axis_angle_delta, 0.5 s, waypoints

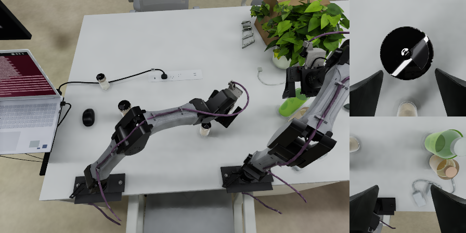R 228 -471 254, 46 1 -89, 0 -100 -1, 87. L 264 -236 78, 49 -57 -66, -76 -65 0, 86. Camera -149 -9 853, 47 -1 -88, -6 -100 -2

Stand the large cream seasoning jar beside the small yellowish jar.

right position: 0.0 0.0 0.0
left position: 1.7 -2.3 -1.2; rotation: 0.99 -0.11 -0.05 0.1; gripper: 8.7
